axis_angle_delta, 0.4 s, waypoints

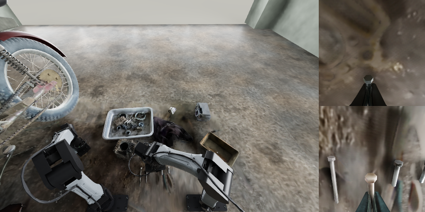R 152 9 62, 1 0 -100, 8 -100 0, 6. L 262 455 36, 6 5 -100, 62 79 7, 4. Camera -46 -13 825, 66 0 -75, 0 -100 0

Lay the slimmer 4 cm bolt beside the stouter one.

right position: -0.6 0.4 -3.0; rotation: -0.21 0.29 -0.93 4.5; gripper: 0.0
left position: 0.2 0.1 1.1; rotation: 0.64 -0.76 0.00 2.0; gripper: 0.0
